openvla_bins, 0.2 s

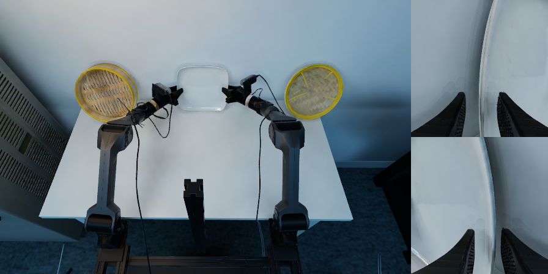R 98 -225 1112, -69 -48 54, 73 -45 52, 24. L -128 -224 1118, 71 -57 42, 70 48 -52, 28. Camera 920, -1 -55 -83

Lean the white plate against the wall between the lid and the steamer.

133 134 121 129 127 128 64 121 135 124 128 128 128 75
